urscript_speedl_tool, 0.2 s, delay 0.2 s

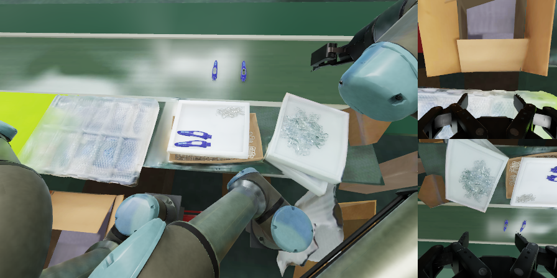R 291 337 344, 7 86 50, -100 3 8, 88. L -675 595 115, 1 100 9, -100 0 9, 88. Camera 785, -5 91 41, 100 6 0

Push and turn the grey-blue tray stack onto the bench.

halt
